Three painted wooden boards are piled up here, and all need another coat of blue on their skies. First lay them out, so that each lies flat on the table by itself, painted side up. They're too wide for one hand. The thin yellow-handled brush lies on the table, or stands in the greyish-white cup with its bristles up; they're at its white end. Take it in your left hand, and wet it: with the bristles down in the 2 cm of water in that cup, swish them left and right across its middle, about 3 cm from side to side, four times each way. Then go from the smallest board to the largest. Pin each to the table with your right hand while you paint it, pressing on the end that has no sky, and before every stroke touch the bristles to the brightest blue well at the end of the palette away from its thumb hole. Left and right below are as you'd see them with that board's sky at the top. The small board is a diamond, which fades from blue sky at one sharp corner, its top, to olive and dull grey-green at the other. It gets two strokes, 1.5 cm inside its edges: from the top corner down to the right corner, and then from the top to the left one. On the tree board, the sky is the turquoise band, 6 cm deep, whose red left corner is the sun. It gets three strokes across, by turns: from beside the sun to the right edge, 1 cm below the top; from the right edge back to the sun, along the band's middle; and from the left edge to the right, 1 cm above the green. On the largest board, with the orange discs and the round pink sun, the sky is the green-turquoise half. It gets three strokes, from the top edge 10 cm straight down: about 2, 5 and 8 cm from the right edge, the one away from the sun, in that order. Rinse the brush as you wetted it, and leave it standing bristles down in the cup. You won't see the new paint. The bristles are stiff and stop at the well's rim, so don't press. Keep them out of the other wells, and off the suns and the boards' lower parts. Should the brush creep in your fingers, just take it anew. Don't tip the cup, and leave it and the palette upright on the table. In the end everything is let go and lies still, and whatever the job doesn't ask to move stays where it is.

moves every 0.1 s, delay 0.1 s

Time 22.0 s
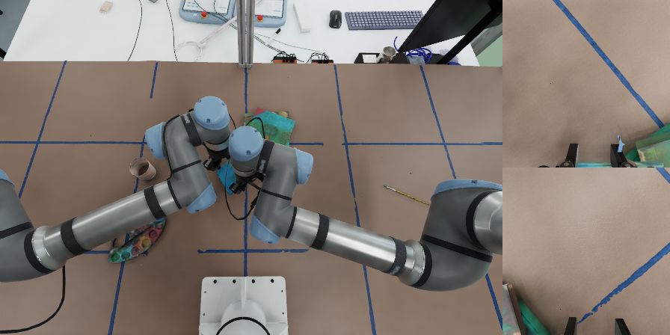C570 R504695303502600499434500425045 L481694322499600501565500576043

R478494485502507501500 L493500481499508499500
R479494485502507501500 L493500481499508499500
R479494485501507502500 L493500481499508499500
R479494485501507502500 L493500481499508499500
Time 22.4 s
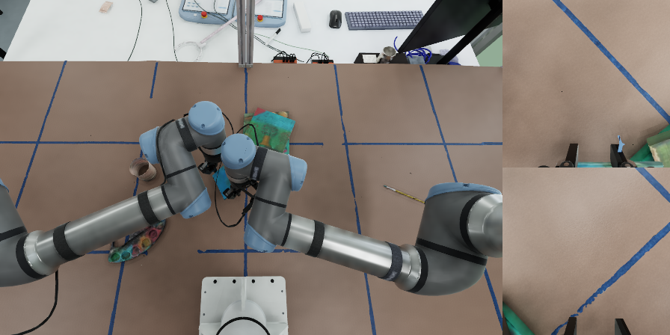C570 R500695298502600499429501429045 L479694319499600501569500572043

R478494485501507502500 L493500480499508499500
R479494486501506502500 L493500481499508499500
R479494486501506501500 L493500481499508499500
R479494486502507501500 L492500481499508499500
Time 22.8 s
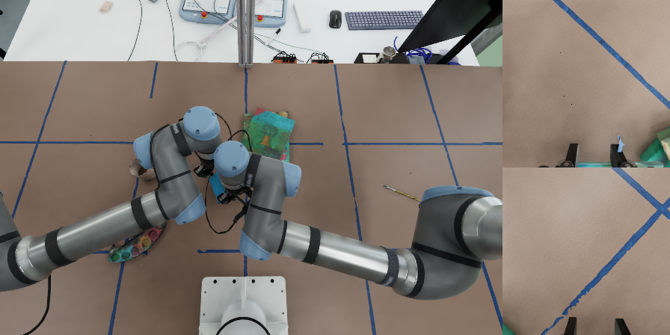C570 R496695294502600499425500434045 L476694315499600501574500568043

R478494486502507501500 L492500480499508499500
R479495487502507501500 L493500480499508499500
R479495487501507502500 L493500480499508499500
R479495487501507502500 L493500480499508499500
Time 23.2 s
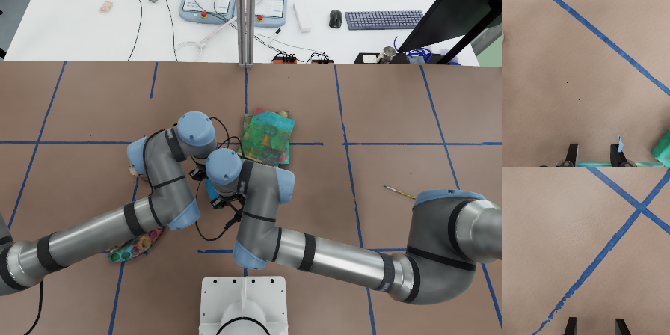C570 R492695289502600499421501438045 L474694312499600501578500563043

R479495487501507502500 L492500480499508499500
R480495487501507501500 L493500480499508500500
R480495487502507501500 L493500480499508500500
R480496487502507501500 L493500480499508500500
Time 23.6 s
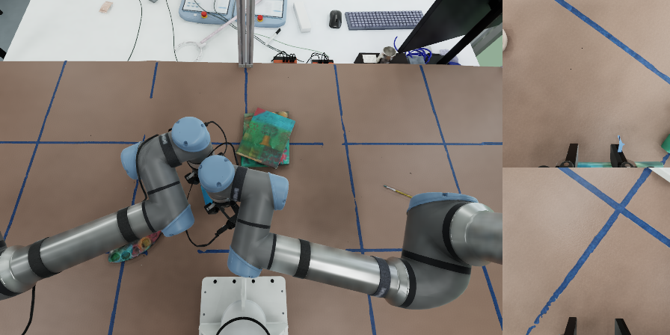C570 R488695285501600499418500443045 L471694309499600502581500558043

R480496487502507501500 L492501479499508499500
R480496488502507501500 L493501480498508499500
R480496488501507501500 L492501480498508499500
R480496488501507501500 L492500480498508499500
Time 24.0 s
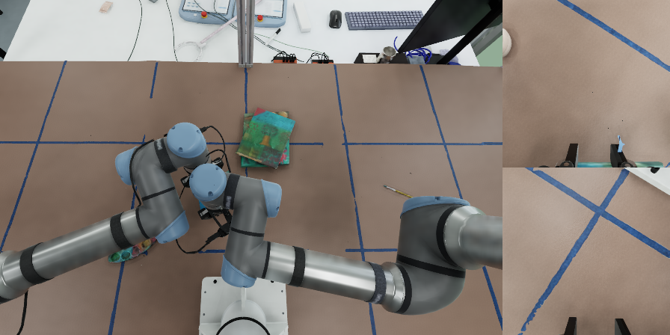C570 R485695281501600499415501447045 L469694306499600502584500554043

R480496488501507501500 L492500479499508499500
R481496489501507501500 L493500480499508499500
R482499489502507501500 L493503480499508499500
R482501490502507501500 L493506480499508499500
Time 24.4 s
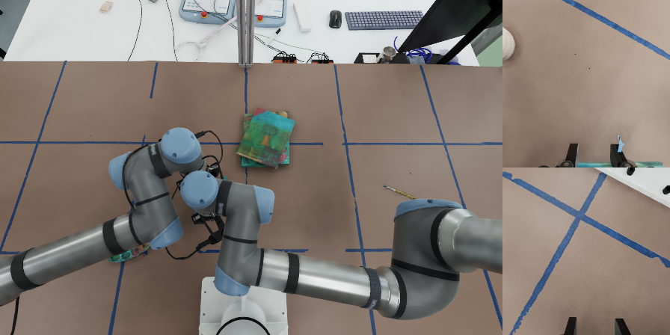C570 R480695276501600499412501453045 L466694302499600501588500548043

R482504490502507501500 L493508480499508499500
R484504492502506501500 L494509482499507500500
R487509496502504501500 L496513485499505500500
R491512500502503501500 L498517488499503500500
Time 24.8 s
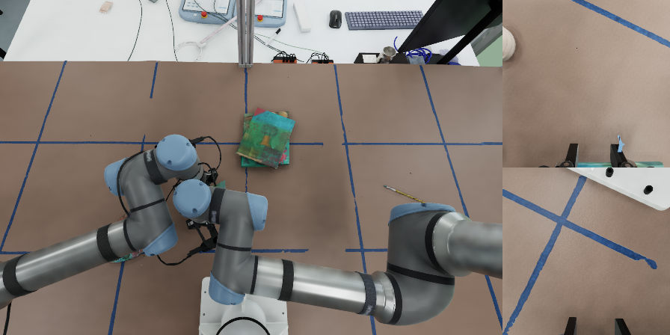C570 R477697272502600499409501458045 L464696299499600502590500543043

R493512503 L500517491
R495515505 L501520492
R496516506 L501522493
R496514506 L501519494
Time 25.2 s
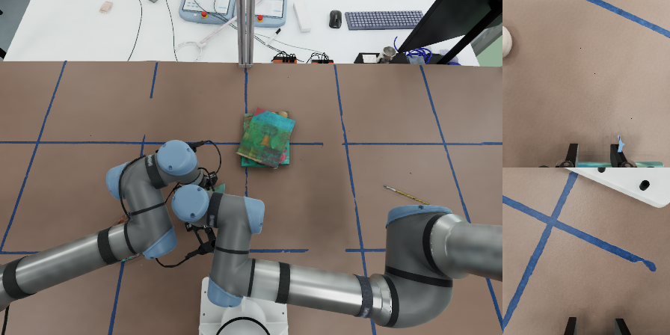C570 R476701271502600499409501459045 L464699298499600502591500542043

R496513507 L501519494
R496512507 L501518494
R497510507 L502516494
R497509507 L502514494
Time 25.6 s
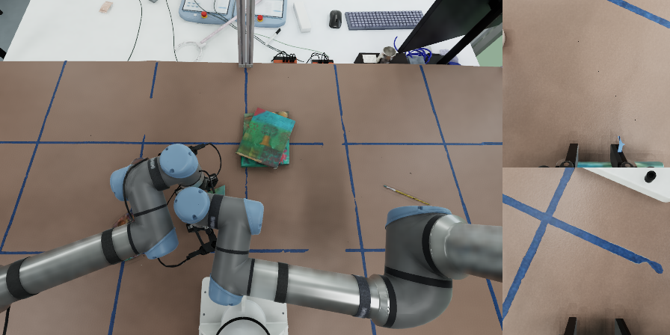C570 R476705271502600499409501459045 L464704298499600502591500542043

R497505507 L502510494
R497502507 L503507495
R498501504 L500504498
R499501500 L498502501
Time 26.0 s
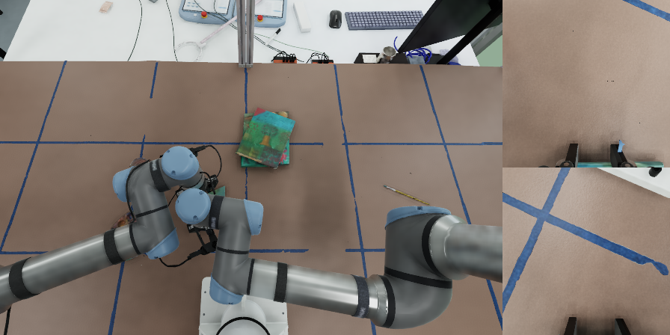C570 R476707271502600499409501459045 L464706298499600502591500542043

R500499497 L497501504
R502498494 L496499507
R503492495 L496493507
R504487496 L497487507
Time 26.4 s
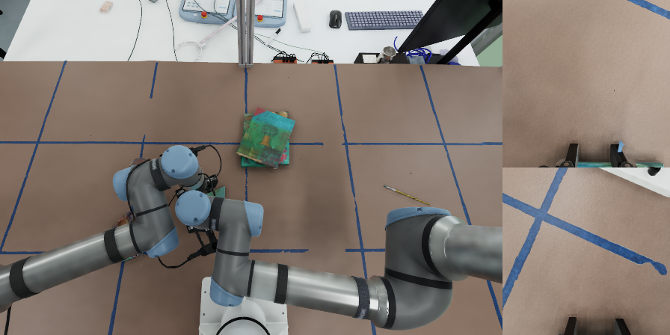C570 R475706271500600501409501459045 L463706298500600501591500541043

R505483498499499500500 L497482507
R505479501 L499478505
R505477502 L499476504
R505476504 L500475504
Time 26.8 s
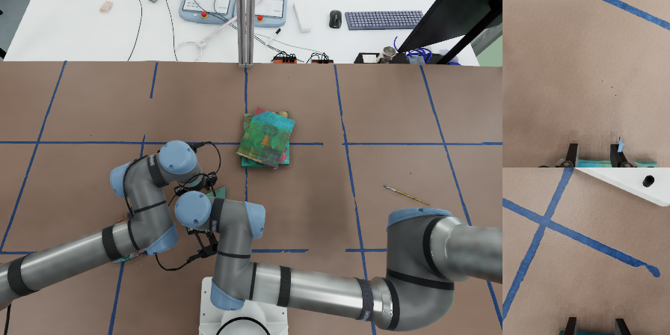C570 R476702270500600500409500459045 L463702299500600501591500541043

R505476504 L500475504500499500500
R505478504500499500500 L500477504
R508483507500498500491 L502482508500497500500
R512489511500496500491 L505487512500496500500
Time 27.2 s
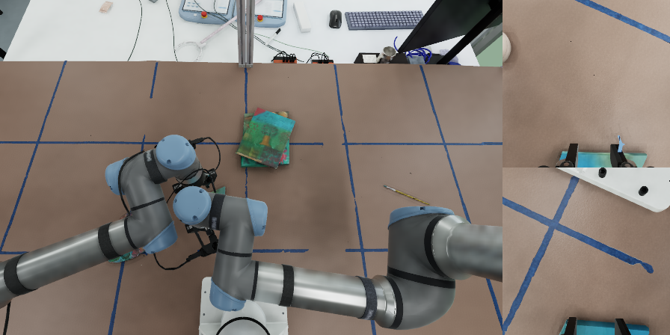C570 R477696271500600500409500458045 L463697300500600501591500542043

R515493514500496500491 L507492516500494500500
R518497516500495500490 L509495518500493500500
R519498518500495500500 L509497520500493500500
R519499518500495500500 L509498521500492500500
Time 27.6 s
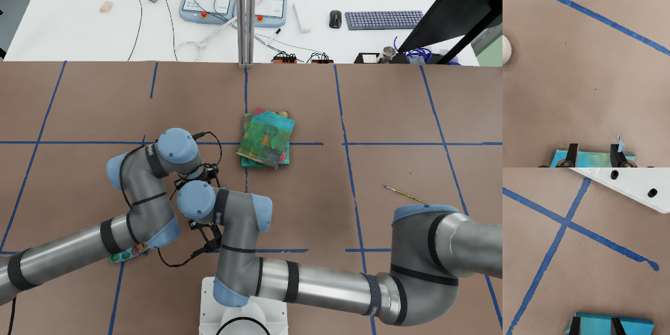C570 R480695274500600500411500455036 L466695304500600501589500546043

R519499519500495500500 L509498521500492500500
R519499519500494500500 L509498522500492500500
R515499515500496500500 L507498517500494500500
R516499515500495500500 L508498517500494500500
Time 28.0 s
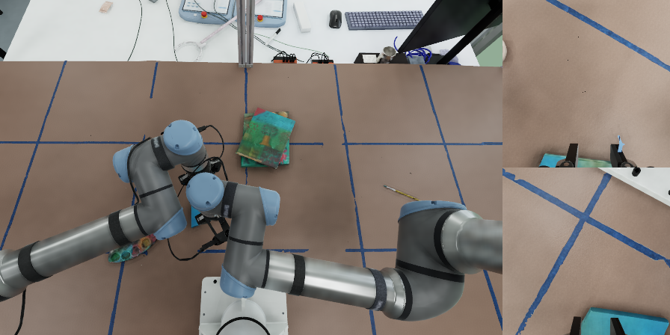C570 R484694278500600500413500451035 L468694308500600501586500551043

R516500515500496500500 L508499518500494500500
R517500516500495500500 L509499519500494500500
R518500518500495500500 L509499521500493500500
R519500518500495500500 L510499521500493500500
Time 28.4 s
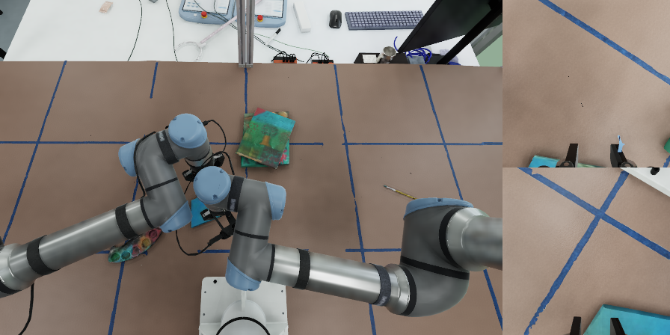C570 R487694281500600500415500448035 L470694312500600501583500555043

R519499519500495500500 L510499522500493500500
R519499519500495500500 L510499522500492500500
R519499519500494500500 L510499522500492500500
R515500515500495500500 L508499517500494500500
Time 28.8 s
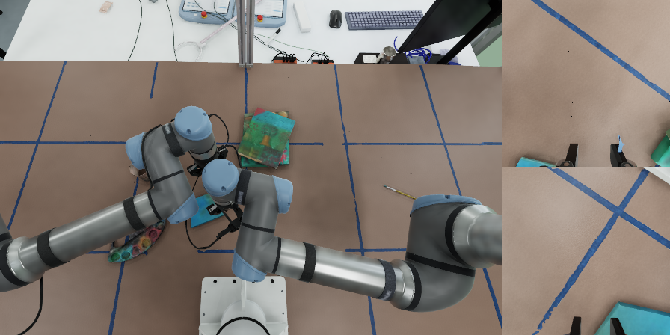C570 R492694286501600500417501444035 L473694317500600501580500561043

R515500515500495500491 L508499517500494500500
R516500515500496500491 L508499518500494500500
R517500516500495500491 L509499519500493500500
R518499518500495500490 L509499521500493500500
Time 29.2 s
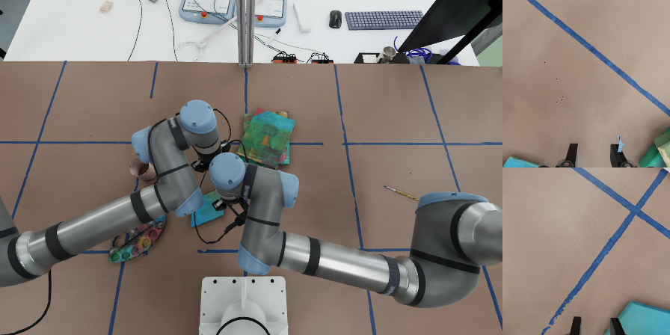C570 R495694289501600500420501441027 L476694321500600501576500564043

R519499518500495501500 L510499521500493500500
R519499519500495501500 L510499522500493500500
R519499519500495501500 L510499522500492500500
R519500519500495500500 L510499522500492500500
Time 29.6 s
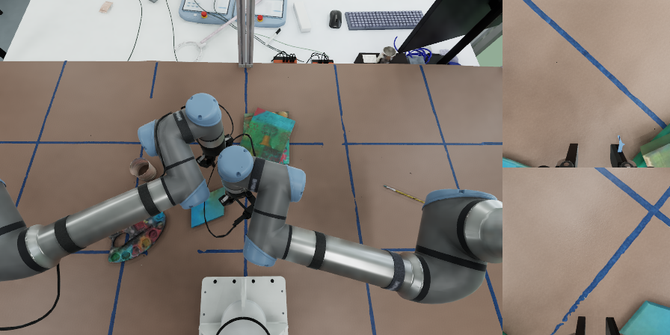C570 R499694294500600500422500437025 L479694326500600501573500569043

R516500515500496500500 L507499518500494500500
R516500515500496500500 L508499518500494500500
R516499515500495500500 L508499518500494500500
R517499516500495500500 L509499519500493500500
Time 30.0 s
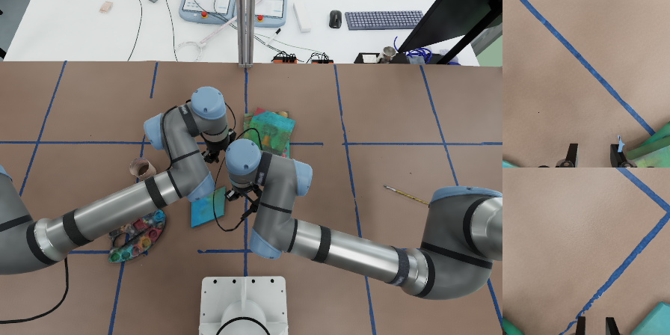C570 R503694297500600500425500434025 L481694330500600501569500573043

R518499517500495500500 L509499520500493500500
R518499518500495500500 L510499521500493500500
R519499518500495500500 L510499522500493500500
R519499519500494500500 L510498522500492500500
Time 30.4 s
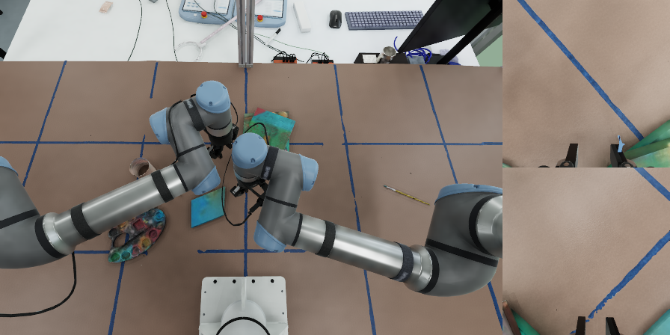C570 R507694301500600500428501431025 L484694334500600500565500576043

R519499519500494500500 L510498522500492500500
R515500515500495500500 L508498518500494500500
R516500515500496500490 L508499518500494500500
R516500515500496500490 L508499518500494500500
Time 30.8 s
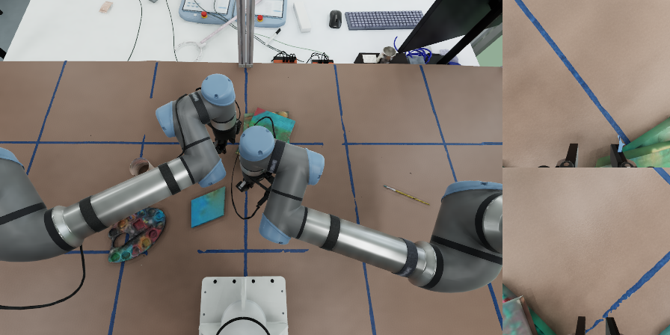C570 R510694305500600500431501428025 L486694339500600500560500580043

R518500516500496500490 L509499520500493500500
R519500517500495500490 L509499521500493500500
R519500518500495500500 L510499522500493500500
R519500519500494500500 L510498522500493500500
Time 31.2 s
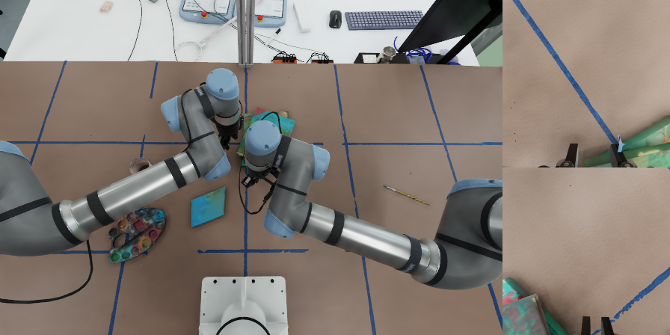C570 R514693309500600501434501425015 L489694343500600500556500583043

R520500519500495500500 L510498522500493500500
R520500519500495500500 L510498522500492500500
R516500515500496500500 L507499518500494500500
R516500515500496500495 L507499518500494500500
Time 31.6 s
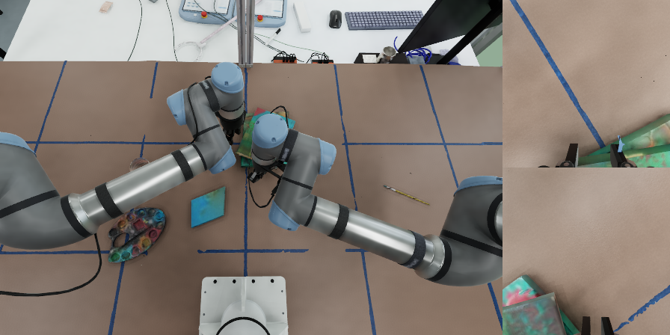C570 R518693313500600501437501422015 L492693348500600500551500586043

R517501515500495500495 L508499518500494500500
R518501516500495500495 L509498519500493500500
R519501517500495500490 L510498521500493500500
R519500518499495500500 L510498522500492500500
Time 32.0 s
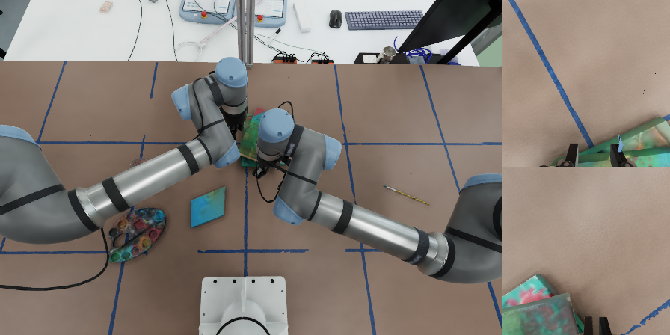C570 R521693317500600501440501420010 L494693352500600500546500589043

R520500518499495500500 L510498522500492500500
R520500519499495500500 L510498522500492500500
R520500519500495500505 L510498522500492500500
R516500515500496500505 L508499518500494500500
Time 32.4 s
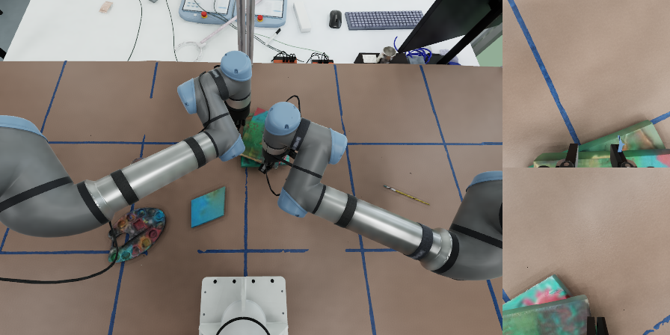C570 R525693321500600500444500417005 L497693357500600500541500591043

R516500515500496500500 L505499513500496500500
R517500515500495500500 L502499509
R518500516500495500495 L500499505
R519500517500495500494 L499499504
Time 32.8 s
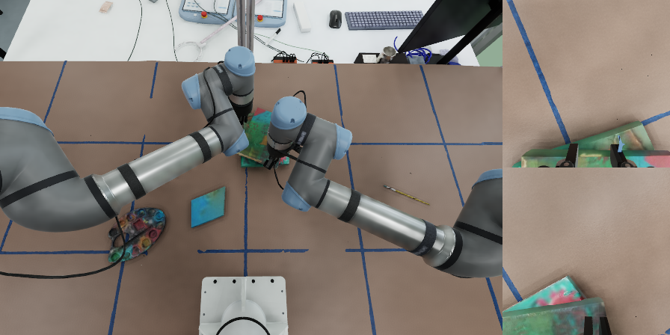C570 R529693324500600500447500415010 L498693359500600500538500593043

R519500518500495500494 L498499503
R520500518500495500490 L498499502
R520500519500495500500 L498499502
R520500518500495500500 L499499501
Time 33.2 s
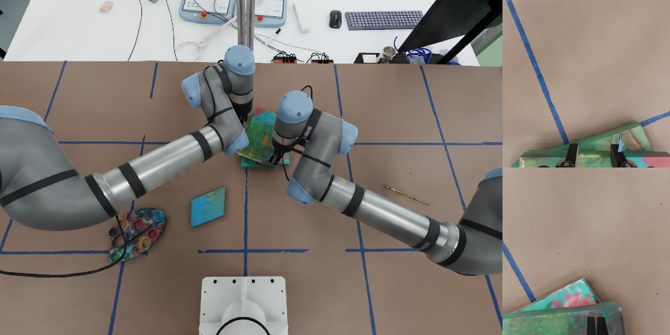C570 R532693328500600500450500413005 L498693360500600500537500593043

R516500515500496500500
R516500514500496500500
R515500513500496500500
R515500513500496500500
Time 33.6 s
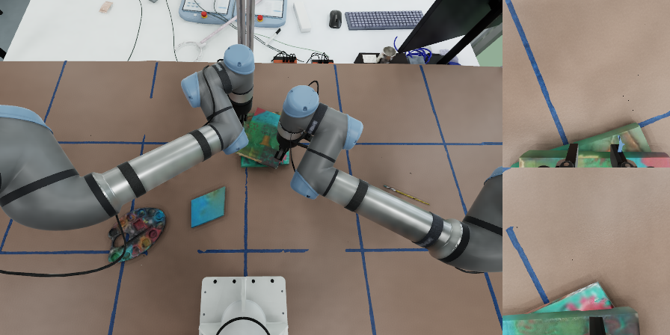C570 R536693332500600500454500411000 L498693360500600500537500593043

R514500513500496500500
R513500512500496500500
R512500511500497500500
R512500510
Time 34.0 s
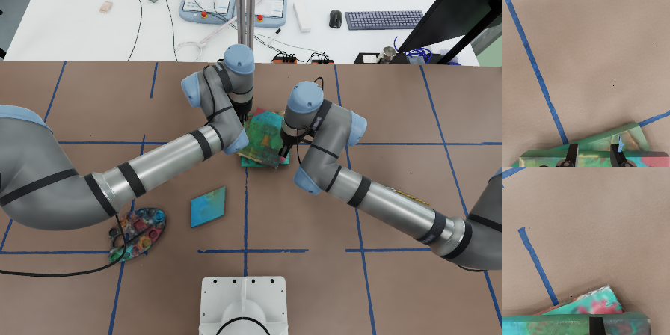C570 R539693335500600500457500410000 L498693360500600500537500593043

R511500509500498500500
R510500508
R509500508500498500500
R509500507
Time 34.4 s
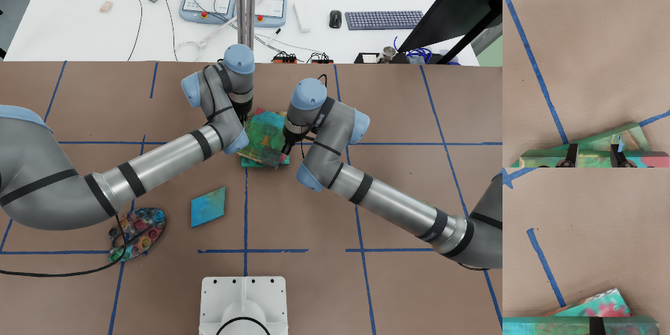C570 R541693337500600500458500409000 L498693360500600500537500593043

R508500506500498500500
R508500506
R507501505
R507501505500499500500
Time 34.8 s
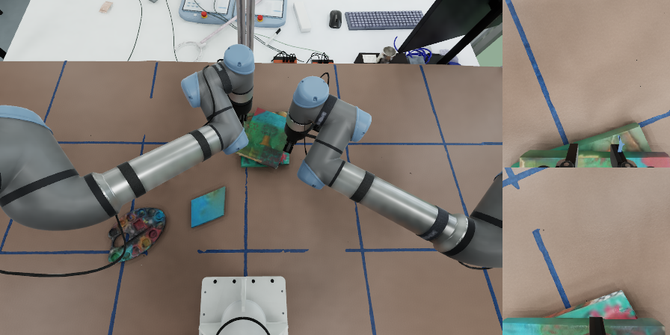C570 R542693338500600501460500409000 L498693360500600500537500593043

R506501504
R506500504500499500500
R506500504
R506500504
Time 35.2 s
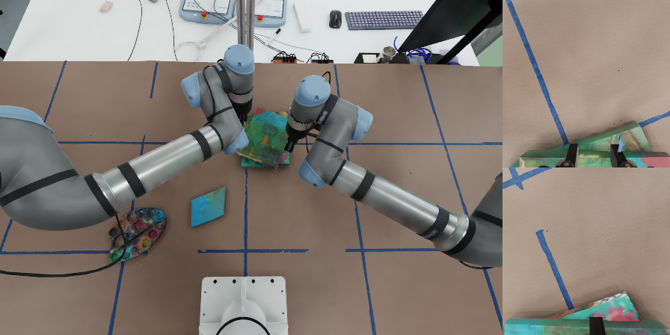C570 R543693339500600501461501408000 L498693360500600500537500593043

R506500504500499500500
R505500504
R505500504
R505500503499499500500
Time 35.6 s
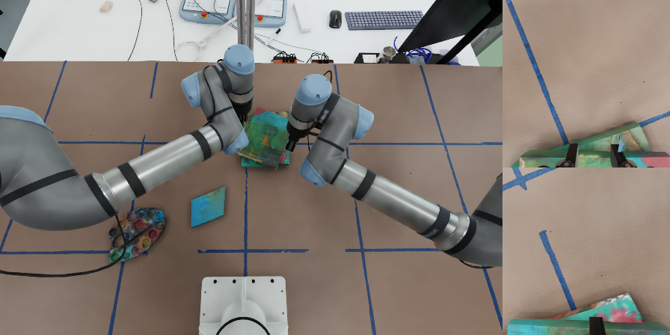C570 R544693340500600501461501408000 L498693360500600500537500593043

R505500503
R505500503
R504500503
R503500503
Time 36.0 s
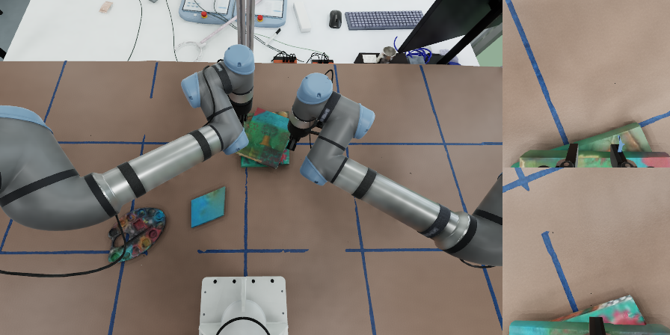C570 R545693341500600500462500408000 L498693360500600500537500593043

R502500502
R502499502
R501499501
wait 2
R500505501 L500506500
R500511501500499500500 L501512499
R500517501 L501517499
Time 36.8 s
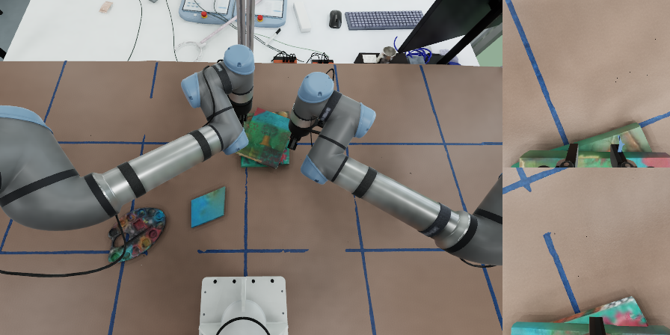C570 R546693341500600500462500408000 L497694360500600500537500593043

R499520500 L503519499
R497520499 L504517499
R497518499 L504516499
R497516499 L504514499
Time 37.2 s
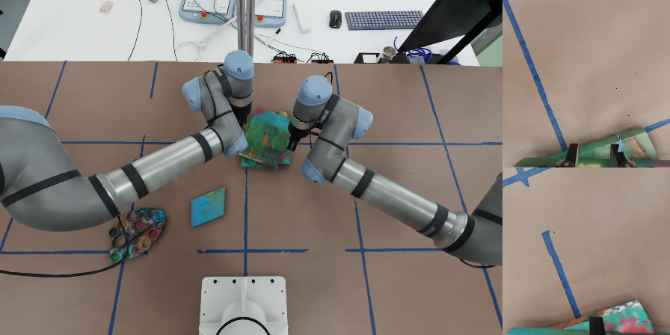C570 R546698342500600500463500407000 L498698360500600500537500593043

R497515499 L504513499
R496511500 L505509498
R495508500 L506505498
R494505501 L507502498
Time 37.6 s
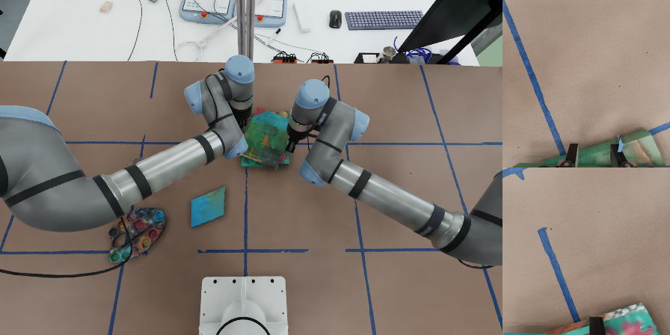C570 R545701342500600500463500407000 L498701360500600500537500593043

R494503501 L507500498
R493502500 L508499497
R493501500 L508499497
R492500500 L509499497
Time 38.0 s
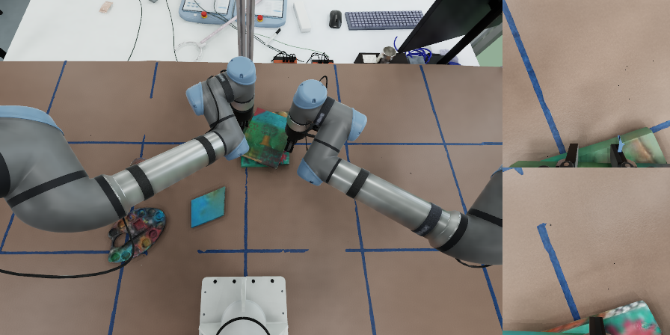C570 R544701342500600500463500407000 L499702359500600500537500593043

R492499500 L509499497
R493500499 L509498497
R494499499 L511498496
R494499498 L511497495
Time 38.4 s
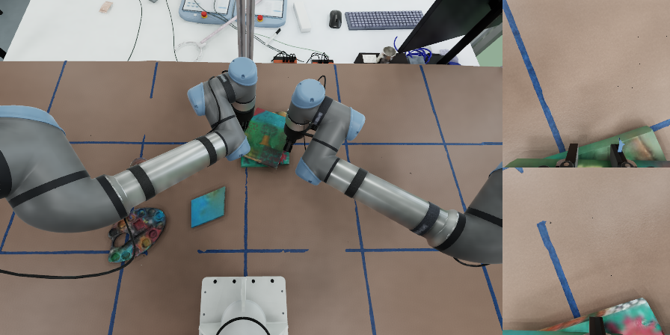C570 R543701343500600500462500407000 L500702359499600500537500593043

R494499498 L511497495
R494495498 L510493495
R494491498 L510489495
R494486498 L510484496
R493482499 L509482496
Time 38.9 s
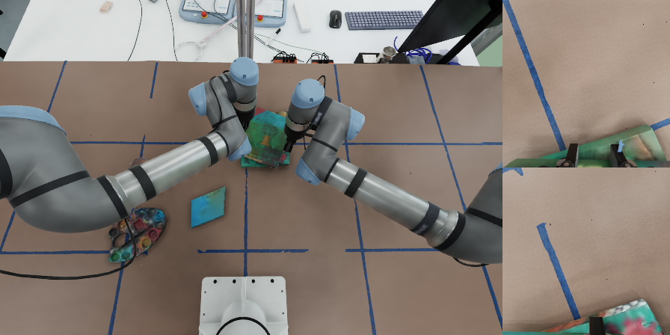C570 R544701342501600499462500408000 L500701359498600500536500593043

R493484500 L509484497
R493488499 L509488497
R493492499 L509491496
R493495499 L509494496
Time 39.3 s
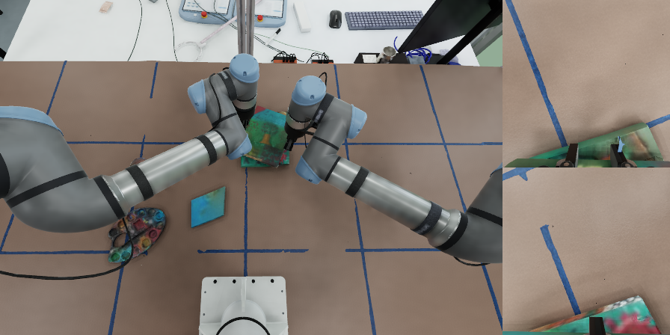C570 R544698342501600499462500408000 L500698359498600501536500593043

R493496499 L509495496
R493497499 L510496496
R493497499 L510496496
R493497499 L510496496
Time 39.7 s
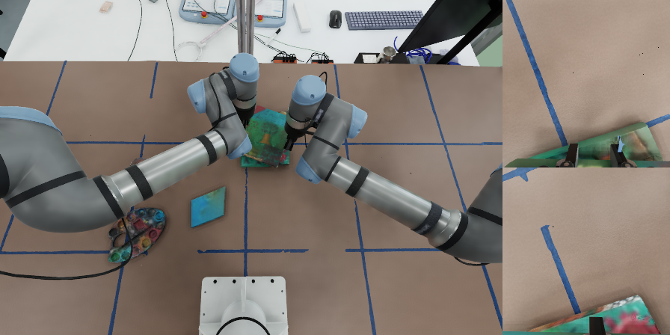C570 R544697342501600499462500408000 L500698359498600500536500593043

R493497499 L510496497
R493497499 L510496497
R493497499 L510496497
R493497499 L510496496
R493497499 L510496497
R493497499 L510496497
R489497499501498501500 L504496494500499498500
R484497499501496501500 L499496492500498498500
R480497498501495501500 L494496489500496498500
R475497498501494501500 L489497487500496499500
R476497498500494501500 L489497488500496499500
R475497497500494501500 L489496488500496499500
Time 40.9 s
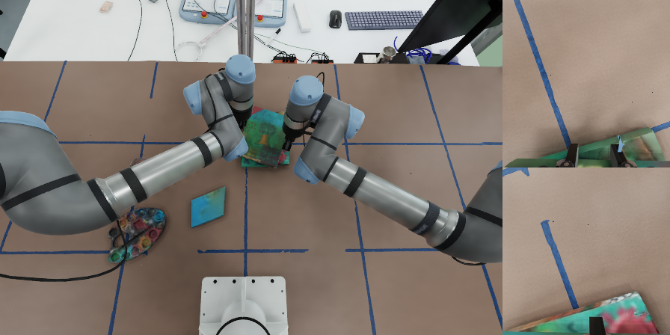C570 R541697342501600500465500406000 L496698357499600501533500594043

R474497497500493501500 L488496488500495498500
R473497497500493501500 L487496487499495498500
R473497497501493501500 L486496487499495498500
R475497497501494501500 L489496488499495498500
